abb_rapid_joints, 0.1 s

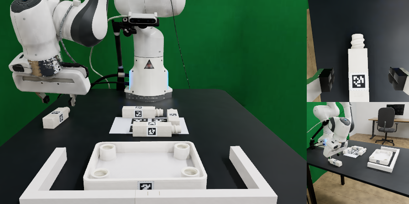R joints -20 18 -22 -146 -10 143 22, 247 -279 68, -41 6 -91, 19 98 -2, 66. Camera 1016 -68 279, -96 8 -28, 8 100 1
MoveAbsJ [-20.5,17.7,-21.7,-146.1,-9.9,142.9,22.3], vmax, fine, tool0;
g_MoveTo 66.0;

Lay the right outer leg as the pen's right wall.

MoveAbsJ [-21.7,18.7,-21.0,-144.7,-7.5,142.6,19.3], vmax, fine, tool0;
g_MoveTo 66.5;
